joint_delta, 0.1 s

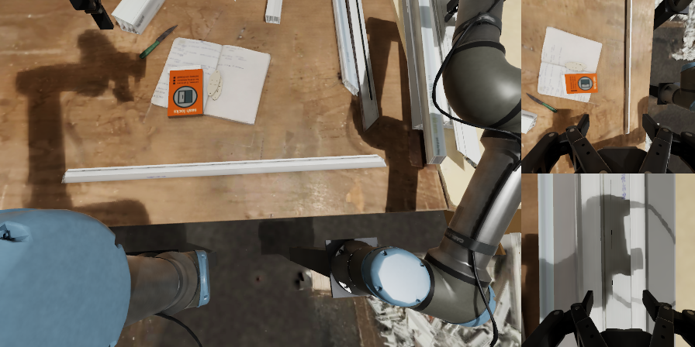R joints -111 -153 -23 -87 88 -13, 795 -757 108, 12 -8 -99, -15 -99 7, 80. L joints -85 -95 -68 -114 92 95, 487 226 402, -14 -1 -99, -99 -1 14, 87. Camera 82 0 728, 28 -5 -96, -6 -100 3

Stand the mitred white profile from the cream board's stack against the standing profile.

R499500496505500500501 L500500500500500500501
